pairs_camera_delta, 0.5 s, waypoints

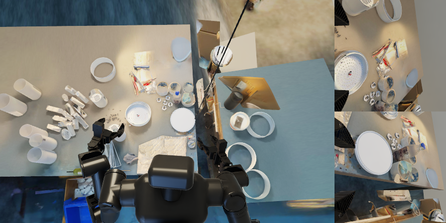R 237 168 1298, -30 -53 79, 95 -14 26, 75. L -307 55 1195, 24 -57 79, 96 27 -10, 105. Camera 1434, 0 -31 -95

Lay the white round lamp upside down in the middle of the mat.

R: position x=+15 y=-75 z=+35 rotation rx=-18.7 ry=-24.5 rz=-0.3 grip=-33
